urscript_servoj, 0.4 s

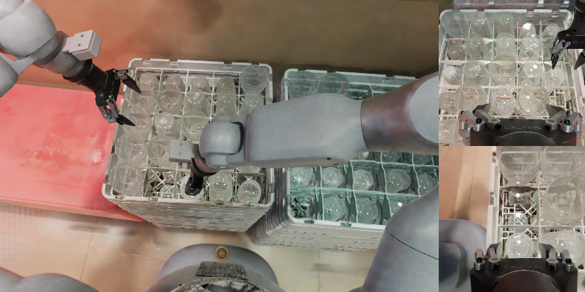R joints -117 -80 81 113 103 -31 -8, 319 110 817, -1 33 -94, 100 3 0, 64. L joints 104 31 -75 -93 -50 20 72, 458 243 952, 1 -41 -91, -100 -2 0, 94. Camera 124 6 1590, 36 3 -93, 8 -100 0
servoj([-2.0345, -1.3930, 1.4202, 1.9643, 1.7969, -0.5433, -0.1466]) # right
rq_move(93) # right
servoj([1.8135, 0.5373, -1.3062, -1.6237, -0.8701, 0.3504, 1.2538]) # left
rq_move(18) # left

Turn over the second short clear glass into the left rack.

servoj([-1.7668, -1.2007, 1.3779, 2.0512, 1.7662, -0.5201, -0.3881]) # right
rq_move(65) # right
rq_move(14) # left
